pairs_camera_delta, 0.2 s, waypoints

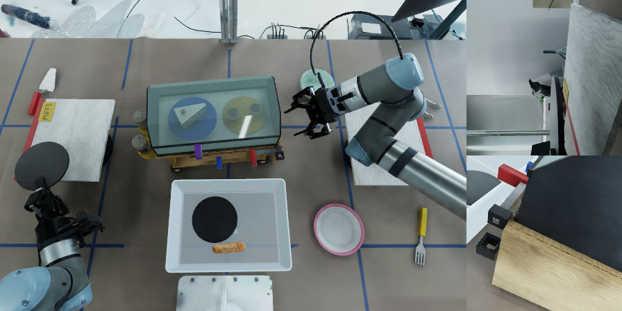R 178 -98 766, -61 28 74, -39 -92 2, 70. L -500 76 669, -49 -81 34, 2 38 93, 6. Camera 811, 0 -35 -94

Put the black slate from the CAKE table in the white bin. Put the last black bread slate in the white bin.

R: position x=-1 y=-92 z=+23 rotation rx=-15.4 ry=+7.5 rz=+13.0 grip=+1 | L: position x=+0 y=+0 z=+0 rotation rx=+0.0 ry=-0.1 rz=+0.0 grip=-6
